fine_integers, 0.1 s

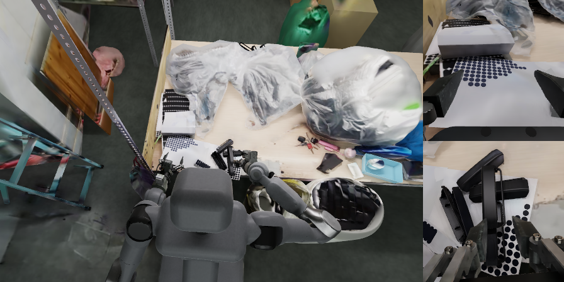R 426 -156 88, 51 26 -82, 22 -96 -16, 34. L 416 207 118, 94 -16 -29, -17 -99 -1, 88. Camera -109 -20 1342, 46 2 -89, 9 -100 2
42645,-15616,8822,-27915,-2485,-8213,3441,41570,20675,11771,24438,-2181,18177,8820

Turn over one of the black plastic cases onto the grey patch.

42853,-15166,8720,-27989,-2519,-8023,3387,41570,20675,11771,24438,-2181,18177,8820
